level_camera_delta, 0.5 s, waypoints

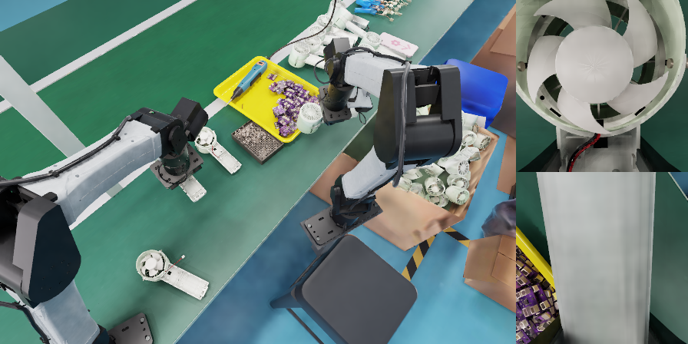R 202 625 546, 6 96 28, 17 27 -95, 39. L -198 614 343, -16 97 19, 74 -1 68, 39. Camera 698, -1 87 50, 100 1 0

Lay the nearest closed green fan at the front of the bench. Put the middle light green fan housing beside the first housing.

R390497385502441505461 L520525557502495501461
